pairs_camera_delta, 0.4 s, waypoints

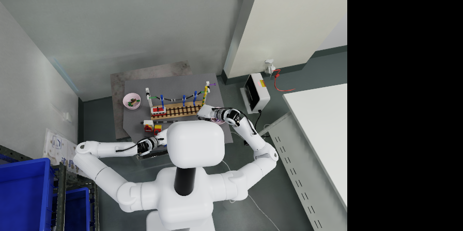R 175 36 1184, -22 65 72, -74 -59 31, 14, tips -38 131 187, -45 166 207, -50 121 152, -70 125 143, -91 131 136. L -48 166 1164, -1 41 91, 88 -43 20, 21, tips 22 100 201, 22 157 213, 33 118 159, 55 122 155, 77 127 151. Camera 1124, -2 -48 -88

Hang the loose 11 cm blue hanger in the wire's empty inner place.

R: grip=+6 thumb thumb_x=+0 thumb_y=+1 thumb_z=+0 index index_x=+0 index_y=-1 index_z=+0 | L: position x=+0 y=+6 z=+10 rotation rx=-0.2 ry=-0.7 rz=-0.6 grip=-10 thumb thumb_x=+0 thumb_y=+3 thumb_z=+0 index index_x=+0 index_y=-3 index_z=-1
